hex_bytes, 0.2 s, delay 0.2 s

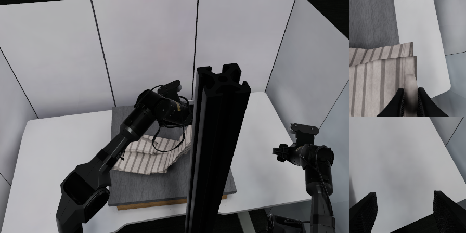R 378 784 525, 10 81 58, 98 3 -21, 56. L 59 678 584, 50 75 43, 84 -54 -5, 12. Camera 1049, 0 75 66, 100 0 0

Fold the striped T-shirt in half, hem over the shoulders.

8008008008008008006A38017F7805800800800FFF
